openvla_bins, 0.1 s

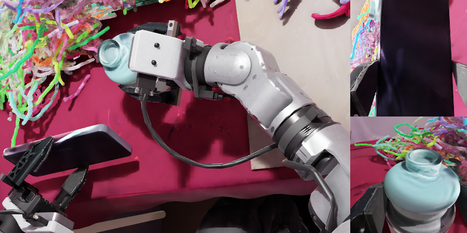R -58 -75 739, -80 -13 58, 16 -99 1, 67. L -155 57 795, 59 -79 15, 47 49 73, 77. Camera 721, -43 -7 -90

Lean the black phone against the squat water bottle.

128 128 128 128 128 128 163 128 128 128 132 127 126 192
